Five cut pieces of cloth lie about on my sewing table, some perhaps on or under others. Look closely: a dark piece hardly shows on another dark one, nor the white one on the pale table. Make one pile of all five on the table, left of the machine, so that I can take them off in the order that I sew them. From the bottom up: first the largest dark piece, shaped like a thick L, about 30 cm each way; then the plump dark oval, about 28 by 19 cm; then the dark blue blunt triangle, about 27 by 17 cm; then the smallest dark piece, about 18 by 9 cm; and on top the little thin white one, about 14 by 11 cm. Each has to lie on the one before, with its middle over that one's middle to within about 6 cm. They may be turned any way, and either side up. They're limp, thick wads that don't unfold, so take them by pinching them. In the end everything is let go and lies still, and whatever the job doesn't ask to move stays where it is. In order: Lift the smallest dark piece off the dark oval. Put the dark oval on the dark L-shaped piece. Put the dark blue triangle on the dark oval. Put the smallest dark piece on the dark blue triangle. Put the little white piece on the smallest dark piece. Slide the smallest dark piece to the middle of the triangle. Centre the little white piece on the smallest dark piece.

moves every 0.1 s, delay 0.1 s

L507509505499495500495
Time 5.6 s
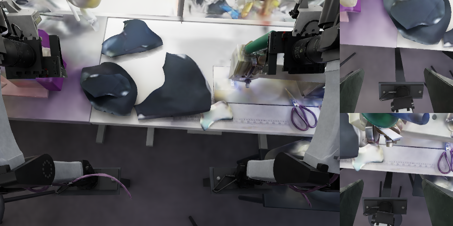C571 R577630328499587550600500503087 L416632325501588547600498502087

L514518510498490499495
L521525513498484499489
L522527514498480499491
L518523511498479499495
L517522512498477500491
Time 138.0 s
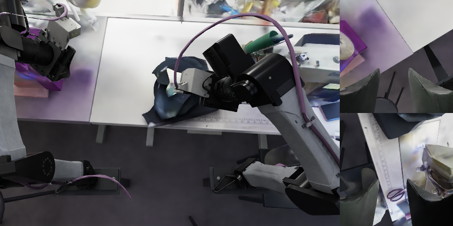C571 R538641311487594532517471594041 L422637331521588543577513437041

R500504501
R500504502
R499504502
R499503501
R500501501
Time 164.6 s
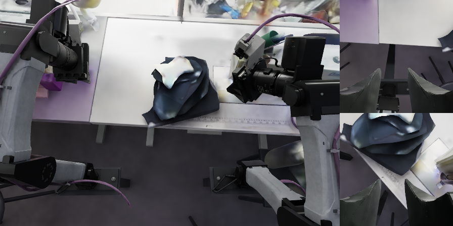C571 R543637319445565553570501572035 L434643326500594535600500500037

hold
hold
hold
hold
hold
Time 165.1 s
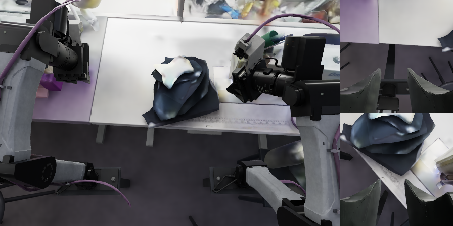C571 R543637319445565553570501572035 L434643326500594535600500500037

hold
hold
hold
hold
hold
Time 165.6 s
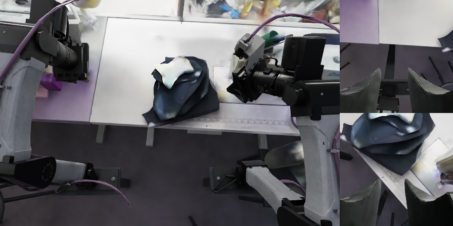C571 R543637319445565553570501572035 L434643326500593536600500500037

done
